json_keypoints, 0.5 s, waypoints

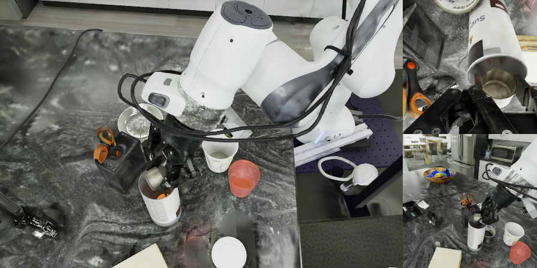R 491 312 186, 43 22 -88, -46 89 -1, 43. Camera 426 573 722, -4 -55 -83, -100 7 0
{"arm": {"points": [439.1, 286.4, 291.1, 505.2, 284.6, 186.1, 476.2, 340.1, 185.6]}}

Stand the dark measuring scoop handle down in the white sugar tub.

{"arm": {"points": [441.9, 290.4, 283.6, 499.7, 306.8, 179.1, 489.2, 326.7, 178.8]}}
